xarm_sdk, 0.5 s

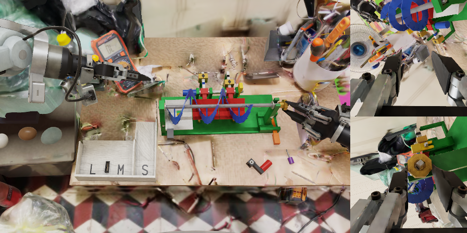R 484 -246 127, 59 79 -16, -26 -1 -97, 28. L 504 130 231, 12 -87 -49, 50 48 -72, 35. Camera 103 46 844, 44 1 -90, 1 -100 -1
right.set_servo_cartesian([483.9, -246.4, 127.4, -99.6, 11.5, -38.7])
right.set_gripper_position(256)
left.set_servo_cartesian([504.0, 129.7, 231.2, -123.8, 29.3, 169.9])
left.set_gripper_position(326)

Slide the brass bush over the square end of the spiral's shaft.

right.set_servo_cartesian([483.5, -240.5, 131.2, -99.6, 11.4, -38.7])
right.set_gripper_position(0)
left.set_servo_cartesian([504.0, 129.5, 231.5, -123.7, 29.3, 169.9])
left.set_gripper_position(331)
